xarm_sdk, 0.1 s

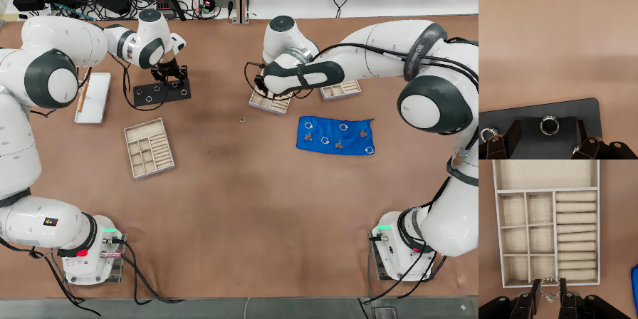R 514 -104 77, 0 0 -100, -38 -92 0, 27. L 623 294 16, 0 0 -100, 2 -100 0, 67. Camera -113 14 1035, 35 1 -93, -1 -100 -1
right.set_servo_cartesian([514.2, -104.1, 77.2, 179.9, 0.2, -22.3])
right.set_gripper_position(253)
left.set_servo_cartesian([622.5, 293.8, 16.4, -179.8, 0.3, 0.9])
left.set_gripper_position(643)

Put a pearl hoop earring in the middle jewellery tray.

right.set_servo_cartesian([524.5, -93.7, 47.7, 179.6, 0.0, -20.7])
right.set_gripper_position(1)
left.set_servo_cartesian([622.5, 293.8, 16.4, -179.8, 0.3, 0.8])
left.set_gripper_position(646)
